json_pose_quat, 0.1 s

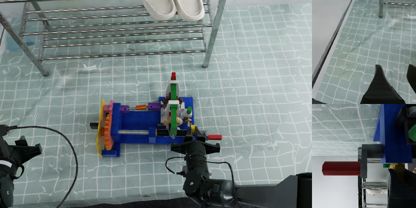R 260 -125 117, 87 -6 -49, 7 100 0, 12. L 203 351 263, 68 26 -69, 25 -96 -12, 39. Camera -8 -1 899, 43 -1 -90, -5 -100 -1
{"right": {"position": [0.260, -0.125, 0.117], "rotation": [0.504, 0.033, 0.863, -0.017], "gripper": 0.012}, "left": {"position": [0.203, 0.351, 0.263], "rotation": [0.105, -0.914, -0.092, -0.380], "gripper": 0.039}}

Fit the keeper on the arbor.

{"right": {"rotation": [0.505, 0.032, 0.863, -0.017], "gripper": 0.000}, "left": {"position": [0.203, 0.352, 0.263]}}
